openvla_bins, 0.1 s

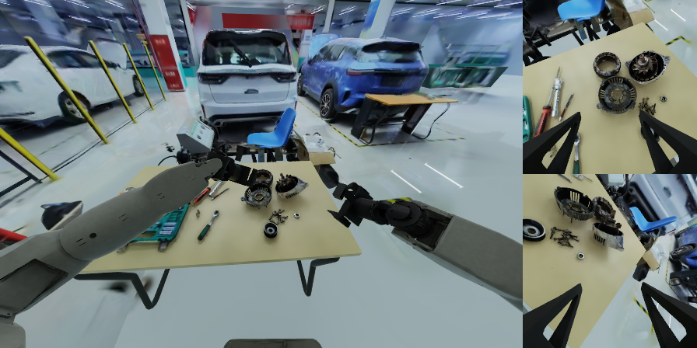R 274 99 532, -29 -3 96, 56 -82 15, 89. L -68 11 599, 27 17 95, 91 26 -31, 89. Base. Camera 616, 0 -77 -64

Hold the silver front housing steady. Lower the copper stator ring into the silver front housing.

128 128 128 128 128 128 252 128 128 128 128 128 128 252 132 128 128
